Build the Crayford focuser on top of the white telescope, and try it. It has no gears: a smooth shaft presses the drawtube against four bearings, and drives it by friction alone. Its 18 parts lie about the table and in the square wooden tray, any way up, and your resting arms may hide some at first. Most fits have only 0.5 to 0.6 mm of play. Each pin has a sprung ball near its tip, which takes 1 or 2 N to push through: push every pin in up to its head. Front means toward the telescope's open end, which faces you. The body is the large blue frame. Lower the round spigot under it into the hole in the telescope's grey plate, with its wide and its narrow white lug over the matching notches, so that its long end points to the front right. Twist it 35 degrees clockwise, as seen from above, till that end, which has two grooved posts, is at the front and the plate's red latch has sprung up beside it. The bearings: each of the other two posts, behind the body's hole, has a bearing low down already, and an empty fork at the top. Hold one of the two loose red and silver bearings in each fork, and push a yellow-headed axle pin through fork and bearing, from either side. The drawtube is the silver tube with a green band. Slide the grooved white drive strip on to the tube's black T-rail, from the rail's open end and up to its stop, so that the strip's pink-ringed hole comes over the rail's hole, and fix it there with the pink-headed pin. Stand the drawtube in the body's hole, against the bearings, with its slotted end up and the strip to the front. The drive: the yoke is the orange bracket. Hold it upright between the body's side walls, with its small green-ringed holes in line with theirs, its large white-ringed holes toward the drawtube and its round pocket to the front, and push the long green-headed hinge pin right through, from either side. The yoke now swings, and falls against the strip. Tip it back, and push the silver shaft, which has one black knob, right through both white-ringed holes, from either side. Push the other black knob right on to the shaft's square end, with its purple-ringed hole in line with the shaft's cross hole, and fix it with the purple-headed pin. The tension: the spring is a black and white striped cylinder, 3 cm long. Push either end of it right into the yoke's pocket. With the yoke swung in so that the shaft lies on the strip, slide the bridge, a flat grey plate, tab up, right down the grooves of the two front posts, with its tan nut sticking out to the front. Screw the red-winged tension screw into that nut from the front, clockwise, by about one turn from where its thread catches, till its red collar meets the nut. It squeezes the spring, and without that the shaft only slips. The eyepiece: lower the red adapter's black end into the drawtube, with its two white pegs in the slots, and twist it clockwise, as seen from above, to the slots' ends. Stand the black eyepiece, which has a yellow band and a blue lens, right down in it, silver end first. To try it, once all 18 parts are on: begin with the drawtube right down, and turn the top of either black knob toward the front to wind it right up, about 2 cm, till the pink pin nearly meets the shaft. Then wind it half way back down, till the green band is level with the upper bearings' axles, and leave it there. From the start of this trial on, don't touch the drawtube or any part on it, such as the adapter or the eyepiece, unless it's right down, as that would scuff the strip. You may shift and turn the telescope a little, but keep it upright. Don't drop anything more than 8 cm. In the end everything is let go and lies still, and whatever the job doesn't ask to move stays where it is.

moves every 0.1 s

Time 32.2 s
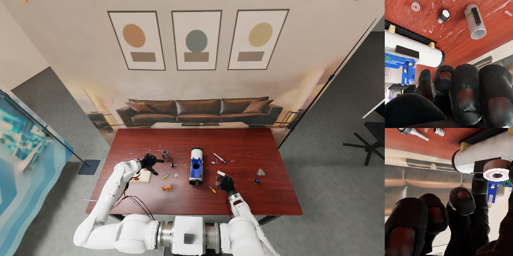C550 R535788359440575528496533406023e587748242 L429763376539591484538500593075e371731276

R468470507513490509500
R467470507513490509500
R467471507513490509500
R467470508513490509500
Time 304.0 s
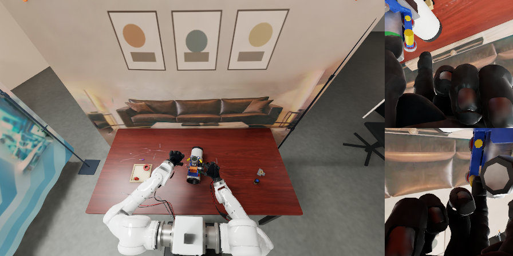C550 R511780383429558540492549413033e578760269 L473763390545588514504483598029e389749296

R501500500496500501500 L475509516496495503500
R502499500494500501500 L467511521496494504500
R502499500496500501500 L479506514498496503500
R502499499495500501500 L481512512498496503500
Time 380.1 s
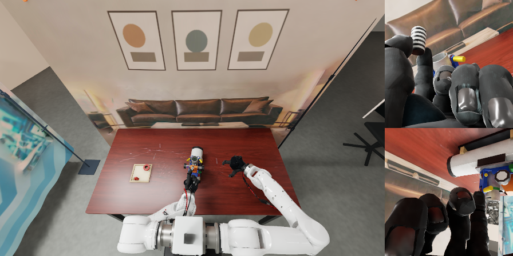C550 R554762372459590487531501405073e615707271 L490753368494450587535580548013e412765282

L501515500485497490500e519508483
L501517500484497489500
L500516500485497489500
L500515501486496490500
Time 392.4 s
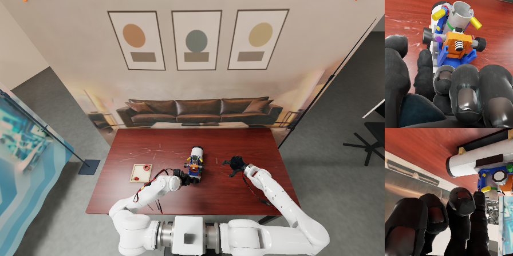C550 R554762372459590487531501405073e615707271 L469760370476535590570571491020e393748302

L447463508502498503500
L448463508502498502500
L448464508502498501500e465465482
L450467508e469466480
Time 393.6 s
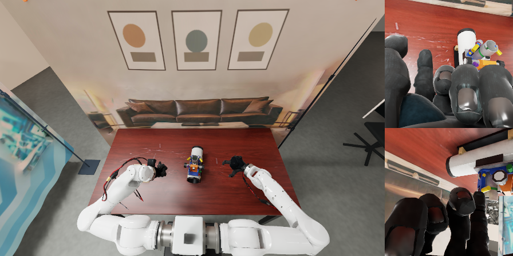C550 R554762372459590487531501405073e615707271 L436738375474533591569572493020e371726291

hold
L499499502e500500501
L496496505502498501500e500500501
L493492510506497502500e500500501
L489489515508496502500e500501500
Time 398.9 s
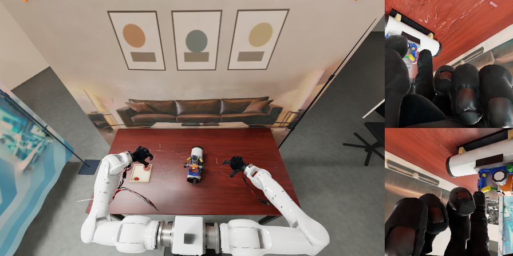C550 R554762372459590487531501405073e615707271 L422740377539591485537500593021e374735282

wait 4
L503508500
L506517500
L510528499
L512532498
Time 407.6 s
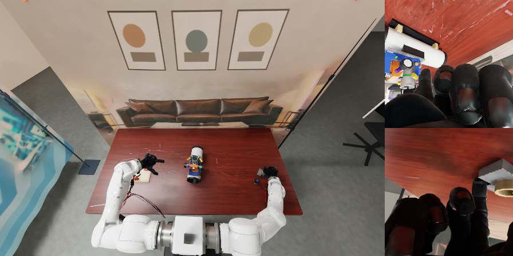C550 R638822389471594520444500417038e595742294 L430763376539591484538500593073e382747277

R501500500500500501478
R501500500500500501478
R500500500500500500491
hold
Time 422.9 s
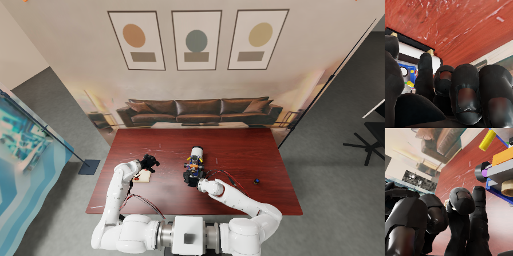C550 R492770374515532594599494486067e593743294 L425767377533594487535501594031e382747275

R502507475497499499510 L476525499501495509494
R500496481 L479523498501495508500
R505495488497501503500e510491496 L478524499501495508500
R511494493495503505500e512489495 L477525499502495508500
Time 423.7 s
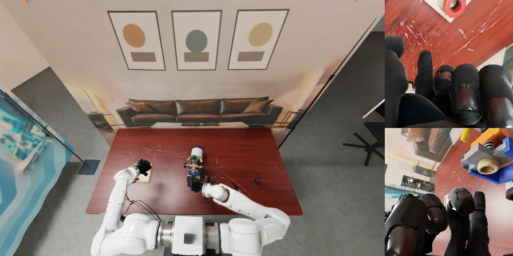C550 R499771367517546587598501480073e599739288 L407784378511599496522502598025e384749267

R514492501492506508500 L475529498501495509500
R509493501496504505500 L487520497500497505500
R508493501496503505500 L487520497500497505500
R510493500494504507500 L480523500502496507500
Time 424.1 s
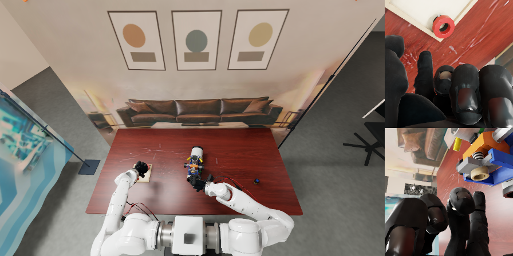C550 R504770367519555581596506473073e602737285 L399792378500600499516501599025e385749265

R514492501493505508500 L476530498501495508500
R508494500496503505500 L486521497500496505500
R509494501496504505500 L487520497500496505500
R511493501493505508500 L481524500501496508500
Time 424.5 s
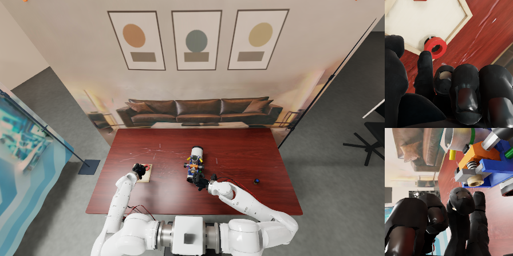C550 R508770367519564574593512466073e604735283 L391800379490599501510500600025e386750263

R513493502493506508500 L481527498501496507500
R516492502491507509500 L484527498500497505500
R519492502489508510500 L484527498500497505500
R522491504489508511500 L491517499500498503500
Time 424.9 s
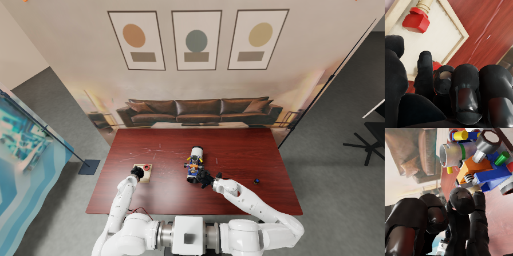C550 R515768367516577562587518455073e607730279 L384810378482598501505500600025e387750263

R521492504489508511500 L499506499
R522493505488509510500
R522493504488509511500
R522493505489509511500
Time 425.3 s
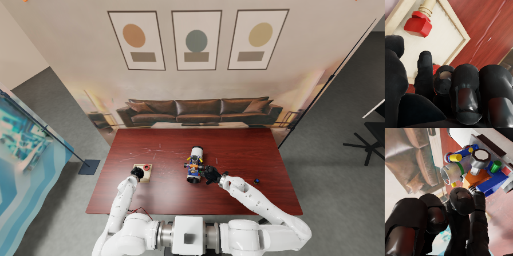C550 R524767368509589545577522440073e610724276 L384811378481598501505500600025e387750263

R522494505489509510500
R521494505488509510500
R521493505488508511500
R521493505489508511500
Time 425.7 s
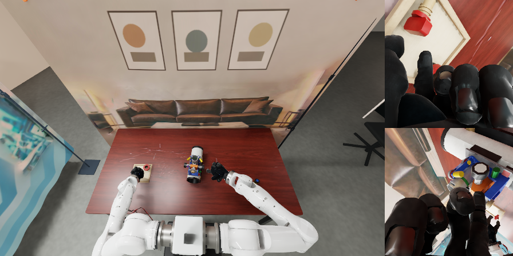C550 R533765369498596527565522427073e613718274 L384811378481598501505500600025e387751263

R522494505489509510500
R521495504488509510500
R521494504488509510500
R521495504488509510500
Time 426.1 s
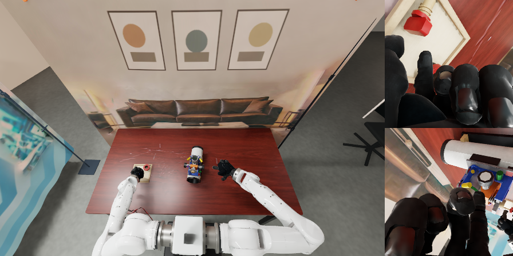C550 R541764370485598510552517416073e614712272 L384811378481598501505500600025e387751263

R520495505488508510500
R519495505489508510500
R517495505491507509500
R512496503493505507500
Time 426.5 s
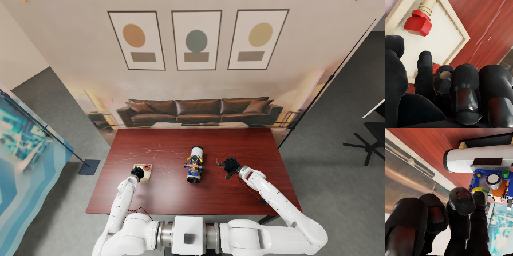C550 R549763371472596497541510409073e615709272 L384811378481598501505500600025e387751263

R509496502494504505500
R507496502495504504500
R507496502495503504500
R506497501496503504500
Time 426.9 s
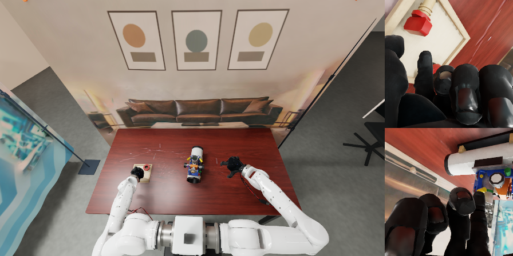C550 R552763372465593491535504407073e615707271 L384811378481598501505500600025e387751263

R506496502496503504500
R506496502496503504500e500502498
R504497502497503504500
R501497501499502502500
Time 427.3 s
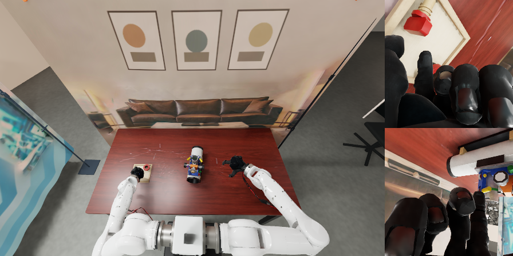C550 R554762372460591488531501405073e615707271 L384811378481598501505500600025e387751263

R499498500
R498497501
R497497500
R497497500
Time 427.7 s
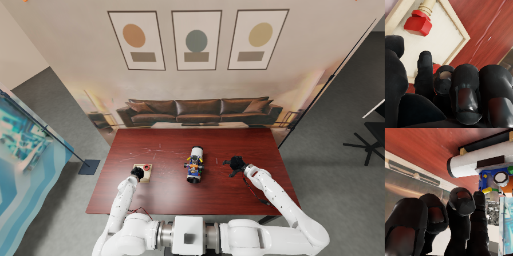C550 R554762372460591488531501405073e615707271 L384811378481598501505500600025e387751263

R498497501
hold
hold
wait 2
L496507502
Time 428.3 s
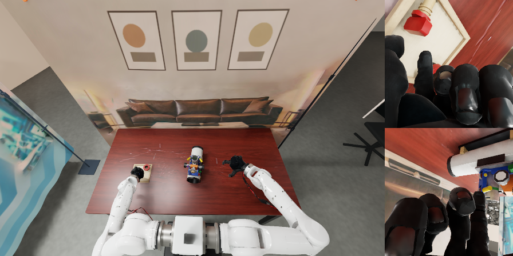C550 R554762372460591488531501405073e615707271 L384811379482598501505499600025e387751263

L493513503
L492515502500498500500
L495509501
L497507501
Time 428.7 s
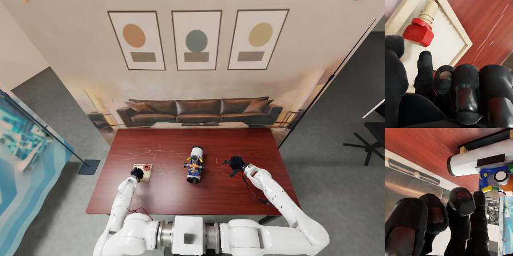C550 R554762372460591488531501405073e615707271 L382815379481598502504499600025e387751264

L496507501
L496508500
L498505500
L498505500
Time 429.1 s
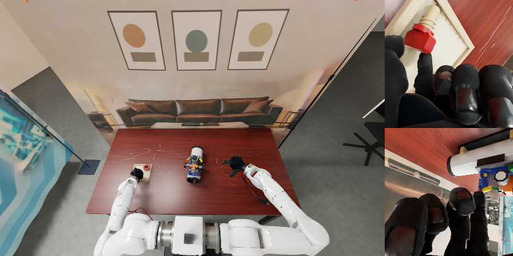C550 R554762372460591488531501405073e615707271 L381818379482598502504499600025e388752265

L497506501
L497508500
L498505500
L499502500
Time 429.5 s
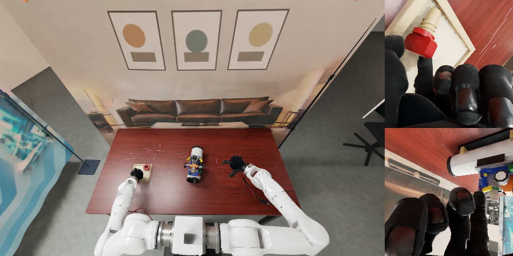C550 R554762372460591488531501405073e615707271 L380819380482598502504499600025e388752266

L499502499
L499502499
L499502499
L500502499
L500502499
L500501499
L500501498
L500501498
L500501499
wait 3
L500501499499500500481
L500501499499500500481
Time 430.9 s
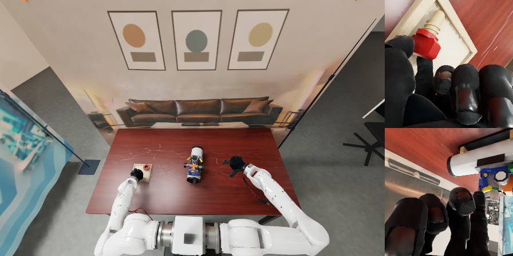C550 R554762372460591488531501405073e615707271 L380820379481598500504500600010e388752266

L500498502
L500497502
L500497502
L500498502
L500498502501500500506
L499498501
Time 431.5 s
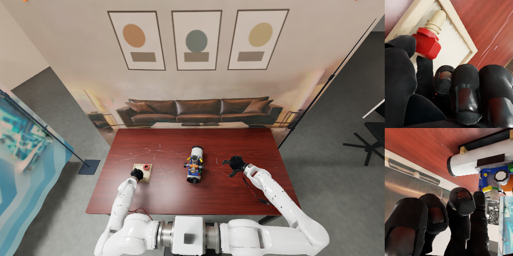C550 R554762372460591488531501405073e615707271 L380820379482598501504500600009e388752266

hold
hold
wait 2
L502491500
L504482499
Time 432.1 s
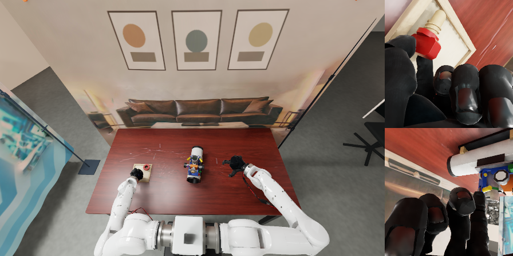C550 R554762372460591488531501405073e615707271 L380818379482598501503500600009e388752265

L517479497501504500500
L527482494501507501500
L522490494500505501500
L523492493501508501500
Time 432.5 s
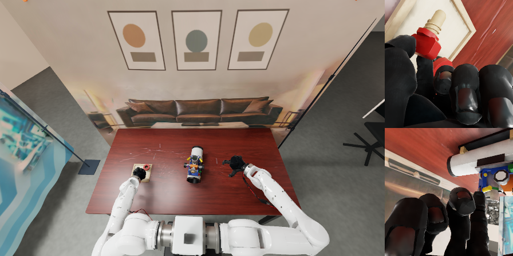C550 R554762372460591488531501405073e615707271 L389811378481598504511498599009e387750262

L529490492502512502500
L530490492502512502500
L531492491501513502500
L534491490501514502500
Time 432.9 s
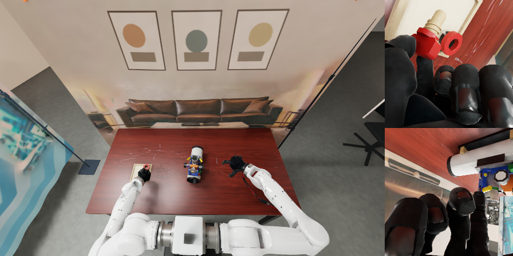C550 R554762372460591488531501405073e615707271 L400807375480597511527495596009e384747258

L531492491501513502500
L531492492502513502500
L533492491502514502500
L532492491501513502500
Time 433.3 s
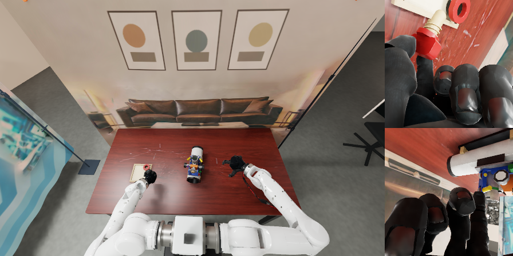C550 R554762372460591488531501405073e615707271 L412803372480596518544493589009e382744257

L531492491501513502500
L533491492502514502500
L530492492502513502500
L531492492502513502500e491490506
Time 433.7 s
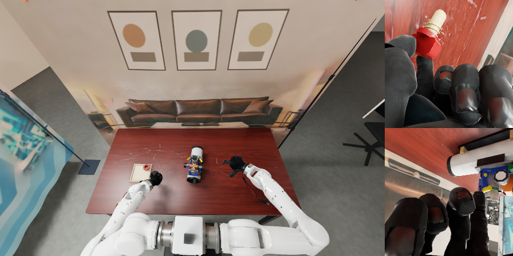C550 R554762372460591488531501405073e615707271 L424799369481595524560492580009e379741258

L534492492502514502500
L530492493502513502500
L530491494502513502500
L533490494502514502500
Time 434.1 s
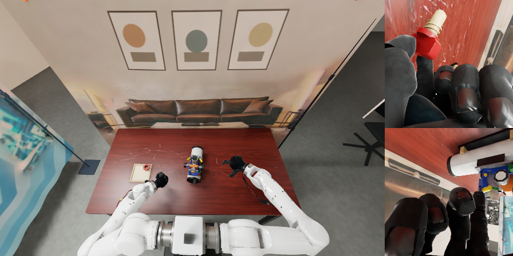C550 R554762372460591488531501405073e615707271 L436796366483594530573491567009e377739261

L530491495502513501500
L530490495502513502500
L532490494503514503500
L531490495503513501500
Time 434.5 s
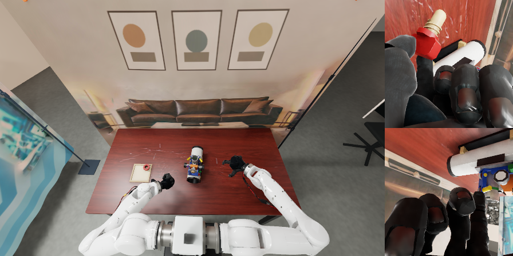C550 R554762372460591488531501405073e615707271 L448792363487592536585491552009e376739266

L530491495502512501500
L533490495502514502500
L531489496503513501500
L531489498503512501500
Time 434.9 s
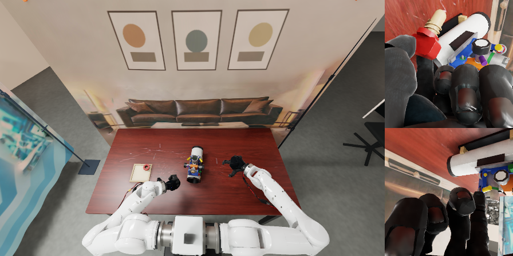C550 R554762372460591488531501405073e615707271 L460789361491591541593493536009e377741271

L534489496503514502500
L532489496503512501500
L532488498503512501500
L535489497503514502500
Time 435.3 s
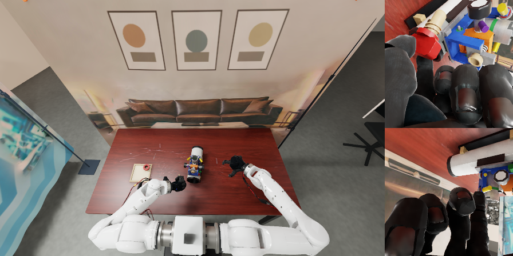C550 R554762372460591488531501405073e615707271 L472785358496589545598495519009e380744278

L532489498503513501500
L529490499502511500500e507503526
L525492500502510501500e506501525
L523492500502509501500
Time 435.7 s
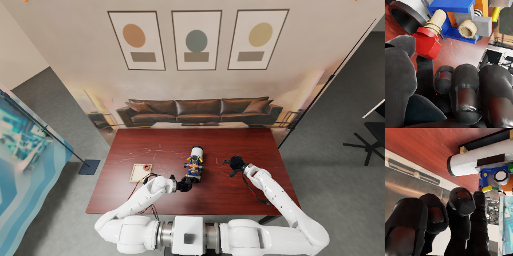C550 R554762372460591488531501405073e615707271 L482782357502588548600496503009e383746287

L519493501502507501500
L511496500501504500500
L509497501
L509498502500502500500e502497513
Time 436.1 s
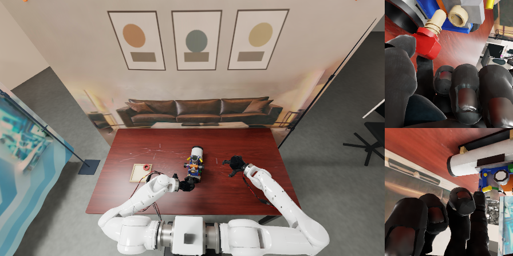C550 R554762372460591488531501405073e615707271 L487781357505587548600496498009e385747291

L511498502e502496515
L507498503
L507498503501501501500
L508498501
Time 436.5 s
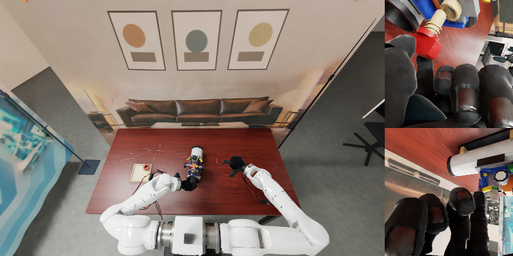C550 R554762372460591488531501405073e615707271 L490780357505587549600497496009e386746295

L509498502500502500500
L506500501e501497509
L503500501e498496506
hold
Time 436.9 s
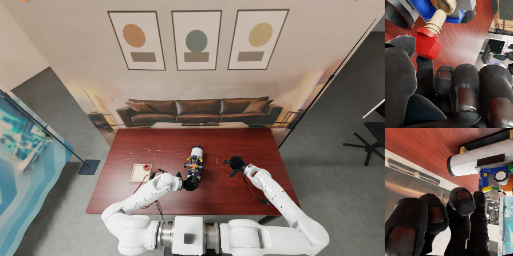C550 R554762372460591488531501405073e615707271 L492779358506587549600496494009e387746297

hold
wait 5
L499501502
L499502504500499501500
L500502503
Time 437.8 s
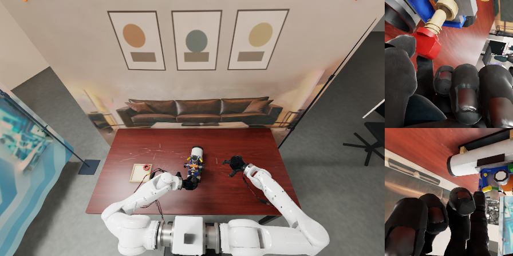C550 R554762372460591488531501405073e615707271 L491780359504587549600497495009e387746297

hold
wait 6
L500499501
L501499501500501500500
hold
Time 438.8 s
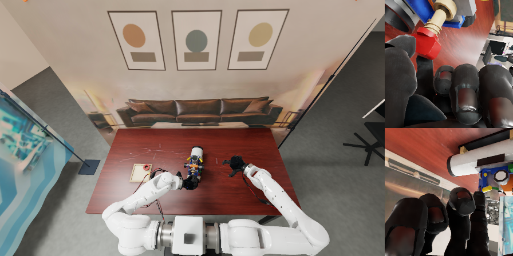C550 R554762372460591488531501405073e615707271 L492780359505587549600498495009e388746298

hold
hold
hold
L500500501
L500500503
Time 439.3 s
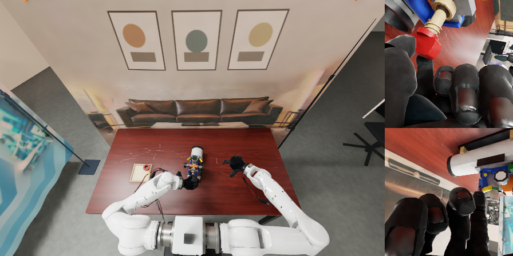C550 R554762372460591488531501405073e615707271 L492780359505587549600497495009e388746298

L500500504
L501500505
L501500505e498493508
L501500505e497492509
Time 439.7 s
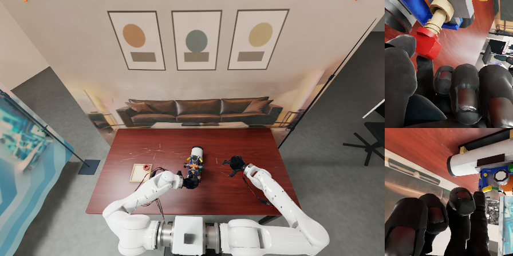C550 R554762372460591488531501405073e615707271 L493780361505587548600497494009e388745300

L498500504
L498500503
hold
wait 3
L499500503
